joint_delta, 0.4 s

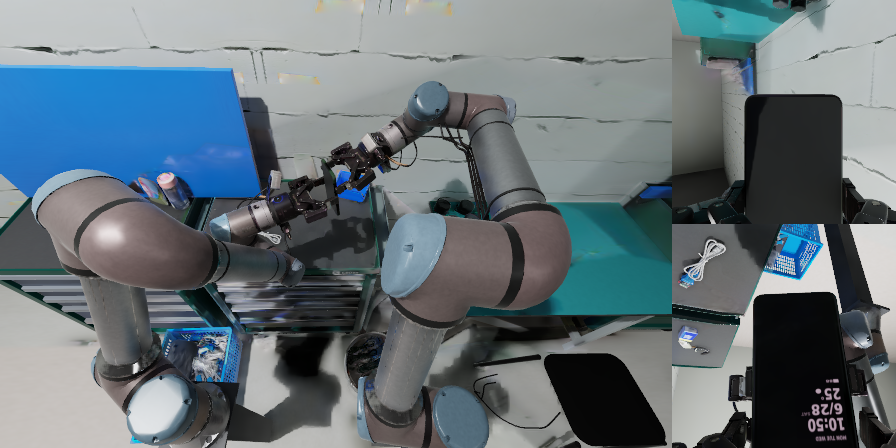R joints 84 -70 70 -39 -40 -145, 496 -12 398, -42 81 -40, -89 -45 3, 88. L joints 58 -67 124 -245 -121 -3, 499 -18 366, 44 -89 11, 90 44 0, 77. Camera -53 -34 904, 62 0 -78, 3 -100 2

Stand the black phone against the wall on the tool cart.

R499500498501499502460 L500500500500500501460
